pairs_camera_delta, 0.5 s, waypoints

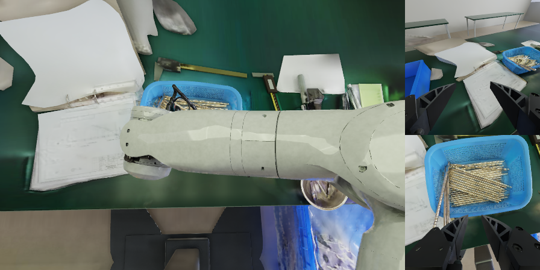R -69 29 649, 4 5 100, 98 18 -5, 28. L -494 34 549, 29 -59 75, 93 37 -6, 80. Camera 769, 0 -26 -96

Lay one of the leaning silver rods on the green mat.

R: position x=-100 y=-11 z=+11 rotation rx=-2.8 ry=+0.5 rz=+4.4 grip=+1
